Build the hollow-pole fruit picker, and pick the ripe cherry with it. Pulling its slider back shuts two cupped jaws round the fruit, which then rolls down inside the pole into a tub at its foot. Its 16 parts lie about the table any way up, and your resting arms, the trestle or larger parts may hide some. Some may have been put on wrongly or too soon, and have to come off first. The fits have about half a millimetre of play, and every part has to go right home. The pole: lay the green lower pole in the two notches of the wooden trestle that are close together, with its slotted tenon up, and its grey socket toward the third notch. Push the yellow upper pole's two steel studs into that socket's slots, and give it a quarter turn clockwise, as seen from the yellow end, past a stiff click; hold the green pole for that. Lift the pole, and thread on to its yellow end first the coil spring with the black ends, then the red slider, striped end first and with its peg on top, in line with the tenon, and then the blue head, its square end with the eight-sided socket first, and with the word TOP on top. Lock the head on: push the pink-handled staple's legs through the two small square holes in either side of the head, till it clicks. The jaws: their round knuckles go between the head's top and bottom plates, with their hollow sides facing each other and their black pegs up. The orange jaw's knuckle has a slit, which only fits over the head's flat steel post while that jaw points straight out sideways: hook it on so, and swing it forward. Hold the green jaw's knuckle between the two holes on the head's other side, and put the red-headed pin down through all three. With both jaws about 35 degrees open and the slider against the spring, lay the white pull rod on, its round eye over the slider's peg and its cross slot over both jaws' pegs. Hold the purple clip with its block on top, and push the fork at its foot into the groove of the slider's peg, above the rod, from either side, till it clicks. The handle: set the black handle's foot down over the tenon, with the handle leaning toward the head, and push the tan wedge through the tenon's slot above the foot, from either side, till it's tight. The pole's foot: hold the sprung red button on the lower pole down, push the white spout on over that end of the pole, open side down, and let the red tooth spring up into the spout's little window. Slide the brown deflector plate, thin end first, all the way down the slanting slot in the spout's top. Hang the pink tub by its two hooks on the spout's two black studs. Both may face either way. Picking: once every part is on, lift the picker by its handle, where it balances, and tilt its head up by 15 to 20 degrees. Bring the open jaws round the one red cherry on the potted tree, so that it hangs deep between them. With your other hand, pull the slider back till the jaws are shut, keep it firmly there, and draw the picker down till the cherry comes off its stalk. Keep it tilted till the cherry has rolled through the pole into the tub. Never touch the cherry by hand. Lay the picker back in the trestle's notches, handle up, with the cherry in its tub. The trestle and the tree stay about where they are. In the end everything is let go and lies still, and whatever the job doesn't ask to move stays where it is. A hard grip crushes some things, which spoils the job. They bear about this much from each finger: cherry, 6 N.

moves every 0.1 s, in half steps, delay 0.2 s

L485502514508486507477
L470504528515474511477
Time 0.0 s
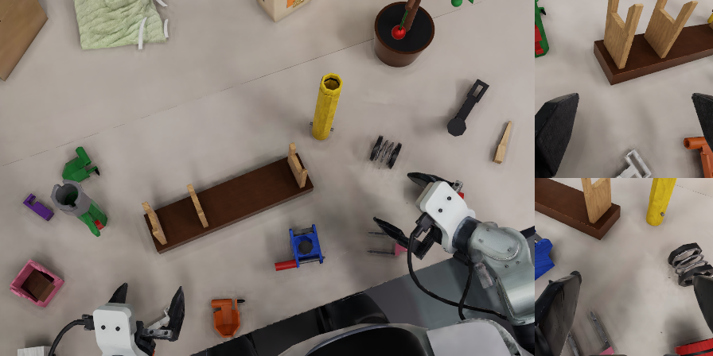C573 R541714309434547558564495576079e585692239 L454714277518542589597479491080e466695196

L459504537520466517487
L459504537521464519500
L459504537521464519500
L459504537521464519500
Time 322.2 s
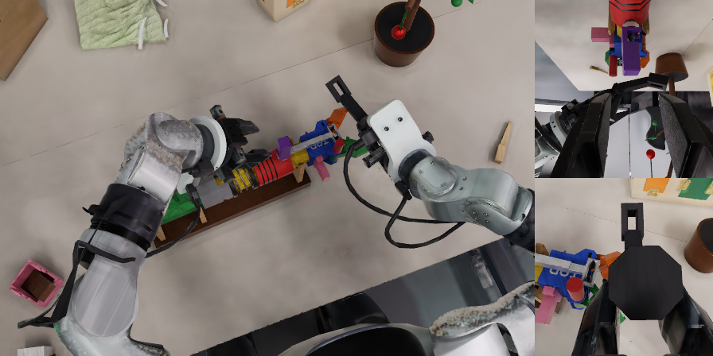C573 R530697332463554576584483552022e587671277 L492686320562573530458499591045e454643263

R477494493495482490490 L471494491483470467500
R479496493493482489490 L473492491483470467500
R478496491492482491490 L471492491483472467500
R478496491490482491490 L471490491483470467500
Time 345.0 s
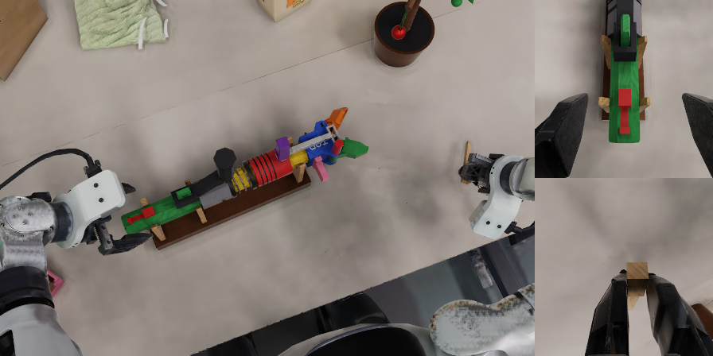C573 R572728321465588533412457522012e588653274 L454698300566570526539497408066e441653249

R432492476497490528490
R428490477500490527490
R423488477500490527490
R418488475500490527490
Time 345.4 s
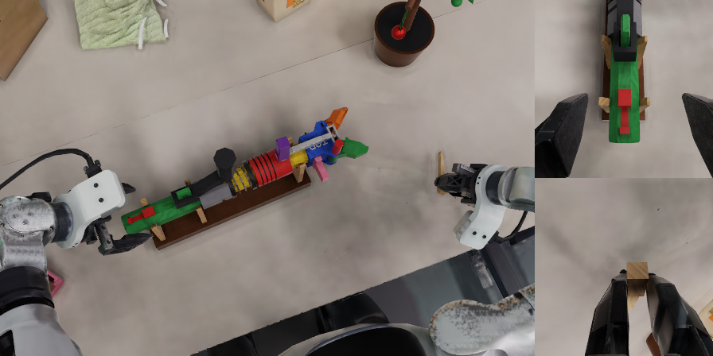C573 R562727316451582529419445518012e589654274 L454698300566570526539497408066e441653249

R438490484500494521490
R436488483501492521490
R426486480500492525490
R417486477499490529490
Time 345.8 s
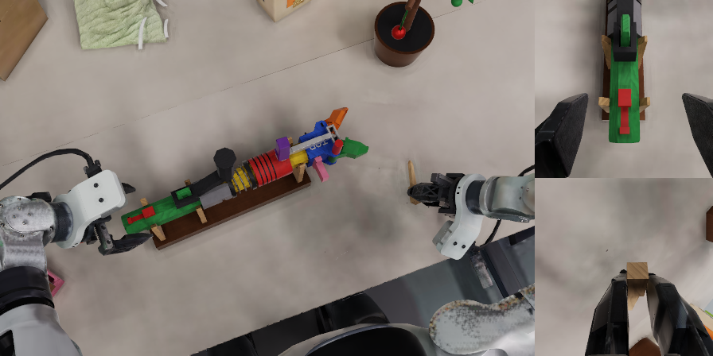C573 R551725313439575526425435514012e588654274 L454698300566570526539497408066e441653249

R436488483499492523490
R439486482501494521490
R432482478502494526490
R417478471500492532490
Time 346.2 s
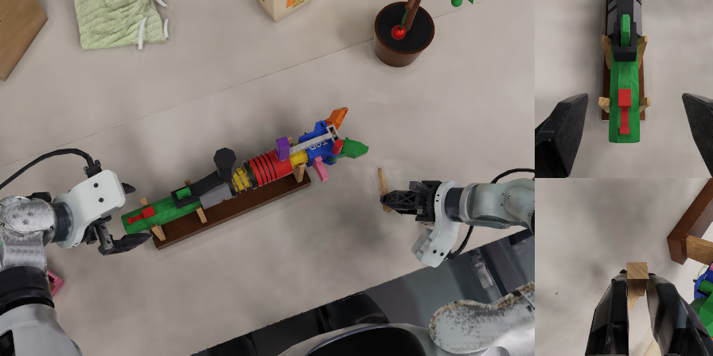C573 R539724309429567522433426509012e588656276 L454698300566570526539497408066e441653249

R439482480501496523490e501522503
R440480478501496523490e502524501
R432474478501496528490
R416464475504492533490
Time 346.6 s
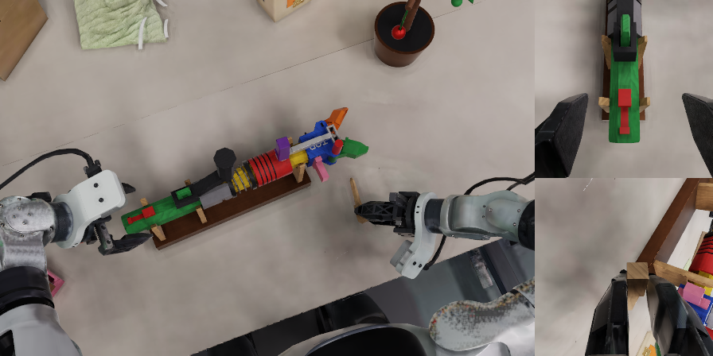C573 R529722304420556519444418509012e588659277 L454698300566570526539497408066e441653249

R445476482503496522490
R446478478503496522490
R437476473502496526490
R421470466500494532490
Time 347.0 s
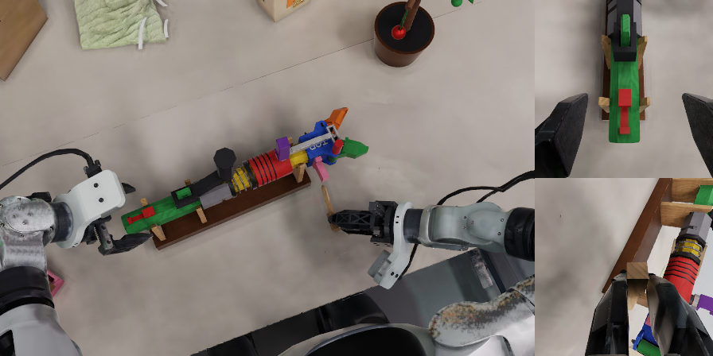C573 R518718301412544518457410506012e587664278 L454698300566570526539497408066e441653249

R448476479501496521490
R447474481501496521490
R438472478503494524490
R421466470501492530490
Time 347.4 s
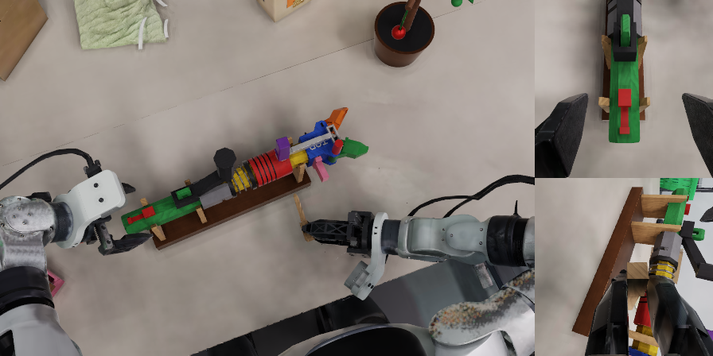C573 R508715297406531516469405506012e585670281 L454698300566570526539497408066e441653249

R444474480501494521490
R445472482502494520490
R437468482502494520490
R426464480503492524490e461552510
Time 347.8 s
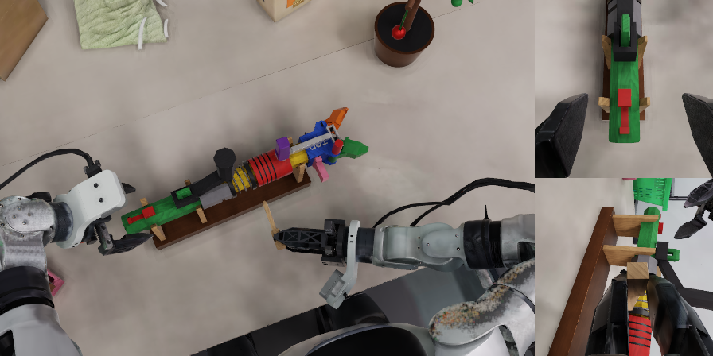C573 R496711293402518512482402505012e580677283 L454698300566570526539497408066e441653249

R445472488503496518490e469540505
R454474493503496516490
R458474493504496514490
R459474491502496513490
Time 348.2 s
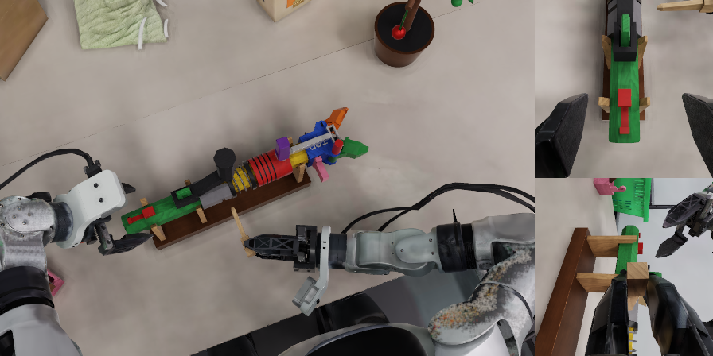C573 R486707290401508508493400505012e575684285 L454698300566570526539497408066e441653249

R466478493503496511490
R473480493503496511490
R477480494501498509490
R479480493501498511490
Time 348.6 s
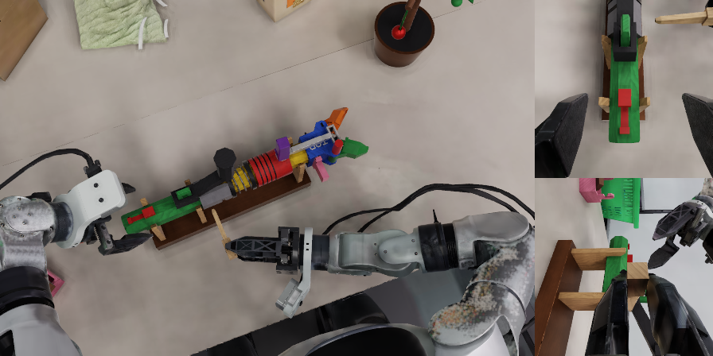C573 R480705289400502506498400504012e570687286 L454698300566570526539497408066e441653249

R479480493501498509490
R479480493503496509490
R479478493503496509490
R485482493501498509490
